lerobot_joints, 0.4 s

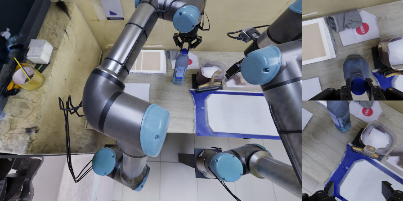R joints -73 -71 -99 -97 91 -195, 386 -290 372, 4 3 -100, 53 -85 -1, 87. L joints -111 -114 -64 -94 87 -188, 563 -96 298, -5 -4 -100, -21 -98 4, 30. Camera 51 46 894, 35 4 -94, 4 -100 -2
{"right_j1.pos": -73.1, "right_j2.pos": -71.4, "right_j3.pos": -99.1, "right_j4.pos": -96.7, "right_j5.pos": 91.2, "right_j6.pos": -195.1, "right_grip.pos": 99, "left_j1.pos": -111.1, "left_j2.pos": -114.2, "left_j3.pos": -63.9, "left_j4.pos": -93.6, "left_j5.pos": 87.2, "left_j6.pos": -188.5, "left_grip.pos": 35}

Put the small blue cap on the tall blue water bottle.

{"right_j1.pos": -73.1, "right_j2.pos": -71.4, "right_j3.pos": -99.1, "right_j4.pos": -96.7, "right_j5.pos": 91.2, "right_j6.pos": -195.1, "right_grip.pos": 100, "left_j1.pos": -111.0, "left_j2.pos": -115.1, "left_j3.pos": -65.1, "left_j4.pos": -91.5, "left_j5.pos": 87.2, "left_j6.pos": -188.5, "left_grip.pos": 0}
